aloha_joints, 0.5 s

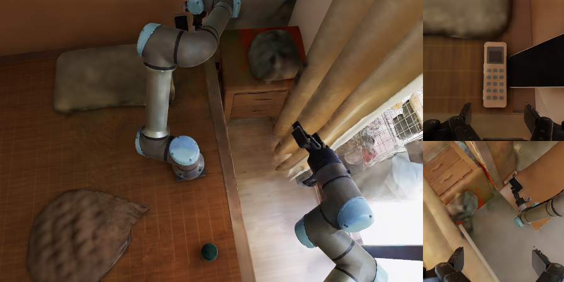R joints 120 -85 92 -148 -42 11, 376 243 514, 6 91 -42, -72 33 61, 87. L joints 151 -54 74 -105 -79 65, 179 1053 114, -21 2 -98, 8 100 0, 71. Camera 29 -19 1284, 8 35 -93, 98 -22 0
[2.634, -0.935, 1.290, -1.832, -1.383, 1.137, 0.81, 2.097, -1.478, 1.610, -2.586, -0.728, 0.184, 1.00]

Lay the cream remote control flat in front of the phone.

[2.631, -0.945, 1.282, -1.817, -1.384, 1.133, 0.80, 2.097, -1.478, 1.610, -2.586, -0.728, 0.184, 1.00]
